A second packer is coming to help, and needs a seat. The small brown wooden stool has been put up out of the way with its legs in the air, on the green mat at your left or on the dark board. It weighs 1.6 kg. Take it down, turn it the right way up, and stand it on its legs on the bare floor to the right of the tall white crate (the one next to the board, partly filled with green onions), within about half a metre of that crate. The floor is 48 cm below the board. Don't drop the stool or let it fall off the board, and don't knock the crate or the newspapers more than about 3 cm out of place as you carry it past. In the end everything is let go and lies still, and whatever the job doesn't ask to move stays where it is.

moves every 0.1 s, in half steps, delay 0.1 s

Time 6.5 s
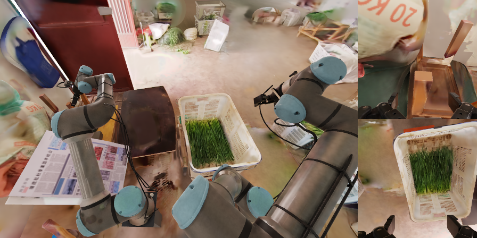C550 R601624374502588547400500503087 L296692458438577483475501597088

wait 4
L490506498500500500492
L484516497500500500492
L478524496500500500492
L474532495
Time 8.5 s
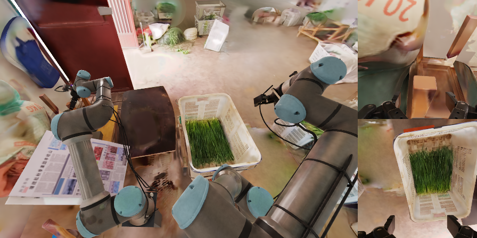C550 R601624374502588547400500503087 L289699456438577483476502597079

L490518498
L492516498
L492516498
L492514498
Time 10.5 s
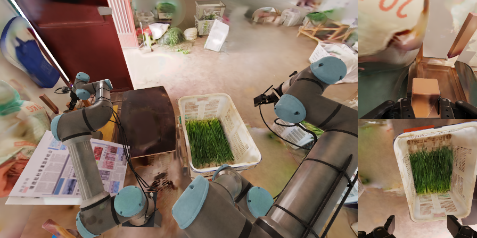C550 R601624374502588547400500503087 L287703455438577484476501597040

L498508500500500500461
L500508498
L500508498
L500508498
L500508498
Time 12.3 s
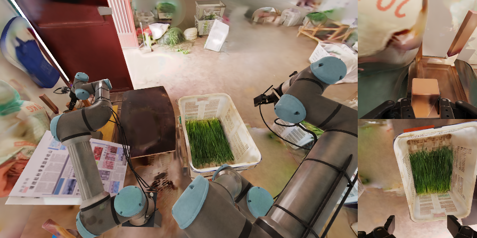C550 R601624374502588547400500503087 L287703455440578485479503598039

L503442505505538483490
L509438506505538483490
L513438507503536482490
L519436508504534480490
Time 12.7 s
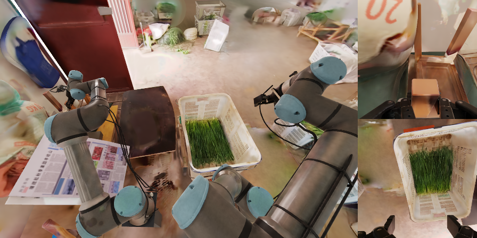C550 R601624374502588547400500503087 L287698455445583494493503600039

L521436506502532480490
L523436507502532480490
L525438507500530480490
L533434509500528480490
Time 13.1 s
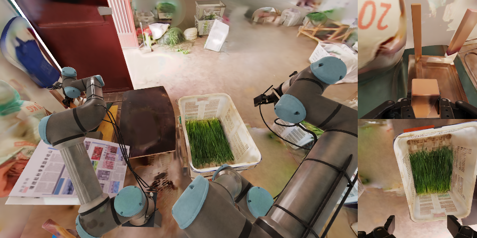C550 R601624374502588547400500503087 L290693456452588501507503600039

L541434510500526482490
L553432510500524482490
L561432512500522482490
L569430512500520482490
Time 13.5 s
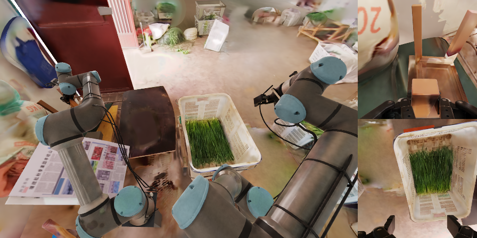C550 R601624374502588547400500503087 L294687456460592505519503598039

L573430514500518482490
L577430515500518482490
L577432515497518483490
L579432514499518485490
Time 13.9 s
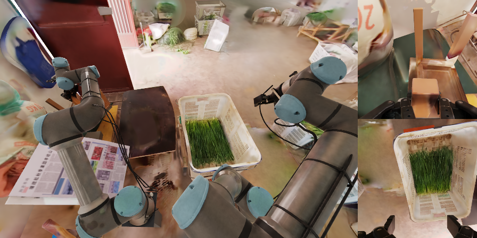C550 R601624374502588547400500503087 L303681457468595506527503596039

L583430514498516487490
L587428515500516490490
L591426516500514492490
L593424516501514494490
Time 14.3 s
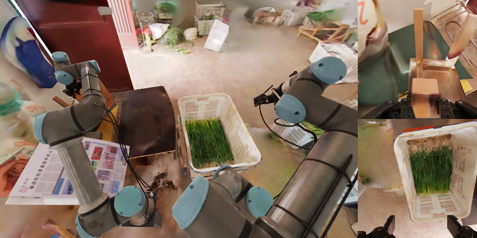C550 R601624374502588547400500503087 L312675459475597506533503594039

L595424517501512496490
L597424517501512496490
L597428515501512496490
L575442511501508496490
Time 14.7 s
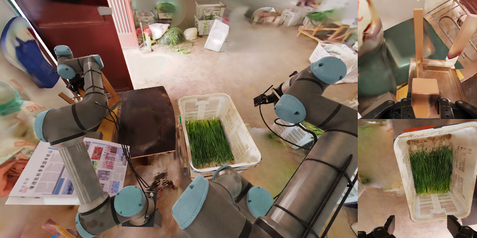C550 R601624374502588547400500503087 L323667460477597507538502592039

L551456508500506498490
L531468506
L516478503
L509480504
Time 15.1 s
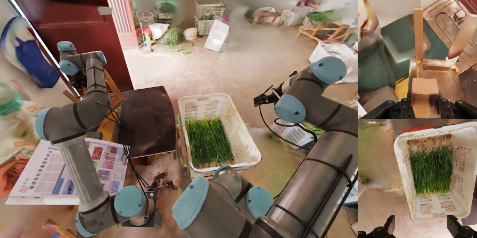C550 R601624374502588547400500503087 L330663461479598507541503591039

L505480503
L504484503
L502488502
L500492502
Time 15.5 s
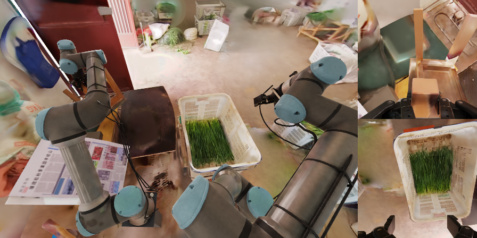C550 R601624374502588547400500503087 L331661462479597507542502591039

hold
hold
hold
L498504500
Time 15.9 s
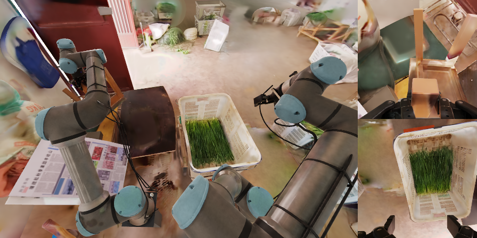C550 R601624374502588547400500503087 L331660462479597508542502591039

L498506500
L498506500
L510508500500506500490
L522508502500514500490
L524508503500514500490
L534504505500520500490
L539502508500522500490
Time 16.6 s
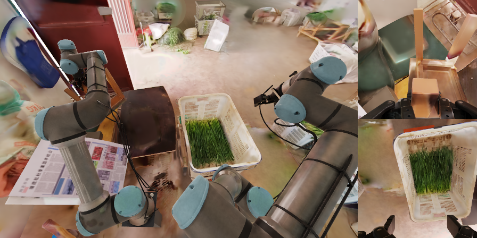C550 R601624374502588547400500503087 L332661462479597509545502589039

L544504507500526500490
L549504508500528500490
L546504507500526500490
L546504507500526500490
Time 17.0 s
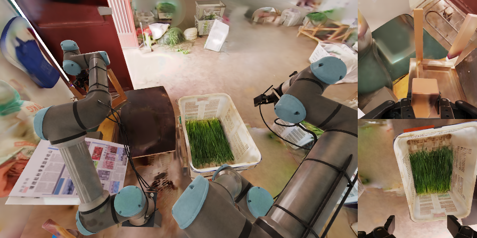C550 R601624374502588547400500503087 L337662463480597511553502584039

L547504507500526500490
L549504508502528500490
L551504508502530498490
L544504507502526498490
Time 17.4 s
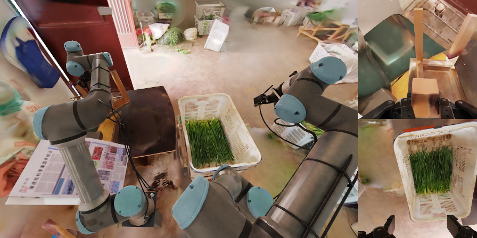C550 R601624374502588547400500503087 L342663464481597513562502578039

L544504507500526498490
L546504507500528500490
L547504507500530500490
L551504508500530500490
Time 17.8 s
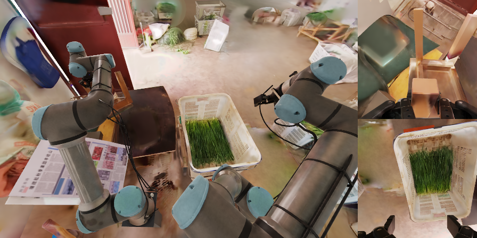C550 R601624374502588547400500503087 L347663465483597515571502571039

L542504506500526500490
L542504506502526500490
L544504507502526500490
L546506507502530500490
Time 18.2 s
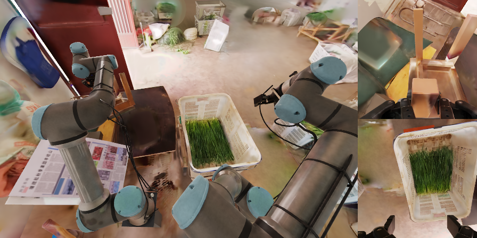C550 R601624374502588547400500503087 L352664465484597517578502562039

L549506508502532500490
L551506508500534500490
L551508508500534500490
L553508508500534500490
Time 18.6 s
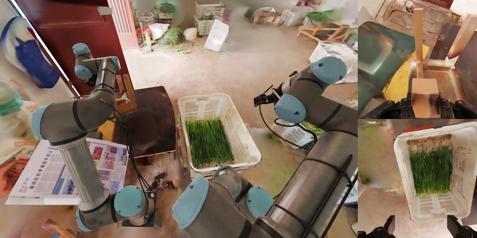C550 R601624374502588547400500503087 L358665466486597519586502552039

L549508508502534500490
L549508508502534500490
L549508508502534500490
L551508508502536500490
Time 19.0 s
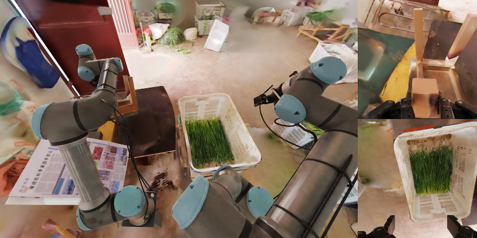C550 R601624374502588547400500503087 L363666467489597521592502539039

L547506507502534500490
L549508508502534500490
L550508506502536500490
L550508506502536498490
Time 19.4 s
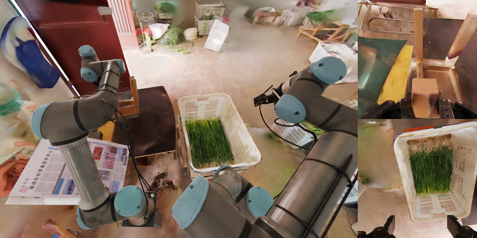C550 R601624374502588547400500503087 L369667468492597523597502526039

L546508505502532498490
L546510507502534498490
L546512507502534500490
L547516507502536500490
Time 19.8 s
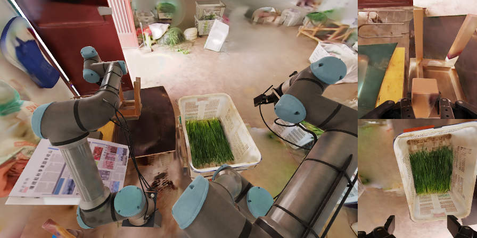C550 R601624374502588547400500503087 L374669469495597525599502512039

L542514506502532500490
L542516506504534499490
L544518505504536499490
L546520505504538499490
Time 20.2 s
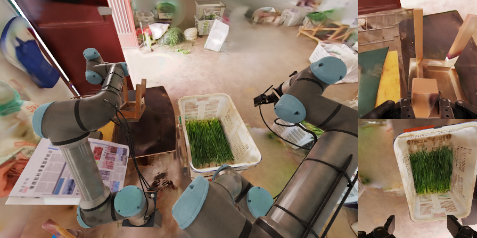C550 R601624374502588547400500503087 L379670470499597526600502498039

L540518504502532498490
L540518504502534498490
L540518506504534499490
L544522507504538499490
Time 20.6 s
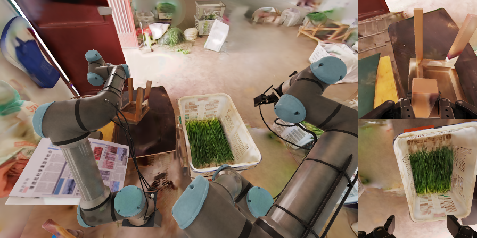C550 R601624374502588547400500503087 L383673471503596527599502483039

L536520505504532499490
L538522505504534499490
L538524503504536499490
L542528504504540499490
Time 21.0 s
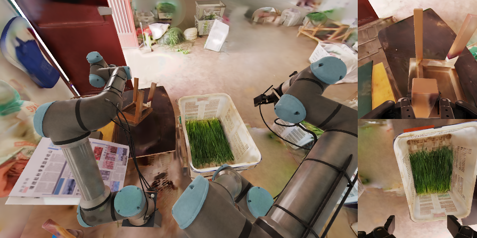C550 R601624374502588547400500503087 L387675472507596529595502470039

L544532505503542496490
L544536505503544496490
L544538505503544496490
L542540504505544497490
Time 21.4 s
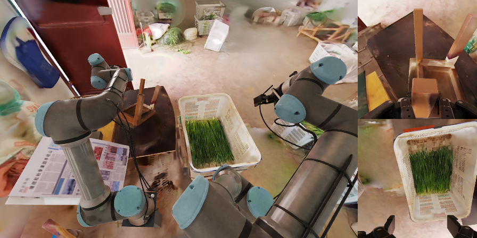C550 R601624374502588547400500503087 L392677472512595529589502454039

L540542504505546495490
L538542503505544495490
L538542503505546495490
L534544503505546495490
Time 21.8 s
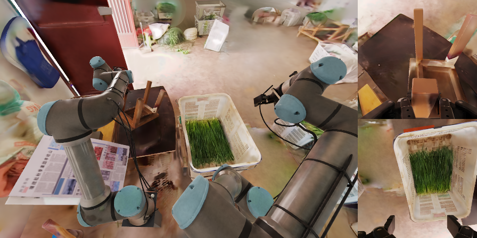C550 R601624374502588547400500503087 L397681473519594528579502438039

L532542502505544495490
L530544502505546493490
L528546501505546493490
L524542503505544493490
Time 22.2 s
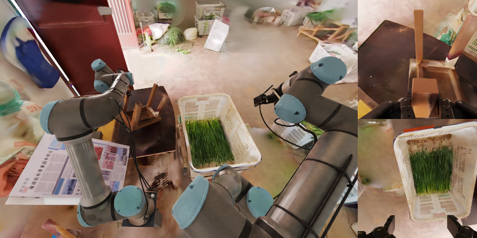C550 R601624374502588547400500503087 L400686473526593526566503425039

L522544500504546491490
L520546500504546491490
L518540500504540493490
L515540499504538493490
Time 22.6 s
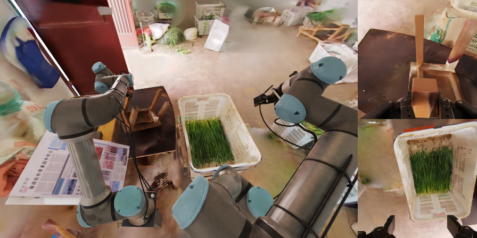C550 R601624374502588547400500503087 L403691474533592522550503414039

L513538498504536493490
L499536496504528491490
L489538492502520490490
L482538488502512490490
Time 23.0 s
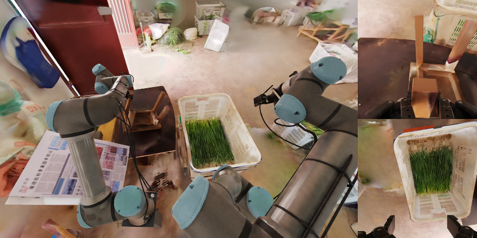C550 R601624374502588547400500503087 L404695474539590519537504407039

L476536487502506490490
L473536484502502488490
L469538484502500488490
L474534485500500490490
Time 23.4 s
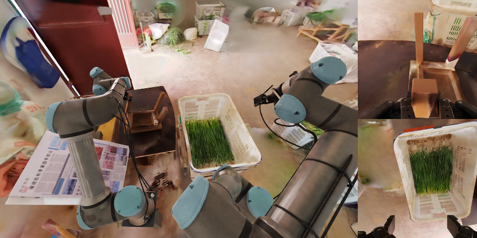C550 R601624374502588547400500503087 L401698473543588519534504406039

L474536485500500490490
L474536485500500490490
L473538484502500490490
L476534485502500490490
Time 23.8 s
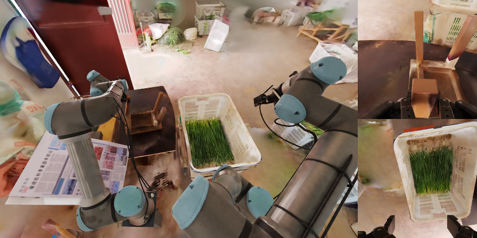C550 R601624374502588547400500503087 L397701472546586520534504406039

L474536485502500490490
L474536485502500490490
L473538482502500490490
L478534486500500492490
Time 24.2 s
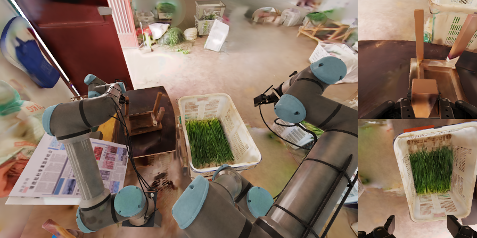C550 R601624374502588547400500503087 L394704470549584522535504406039

L478534486500500490490
L476536485500500490490
L476536485500500490490
L473536484502500488490
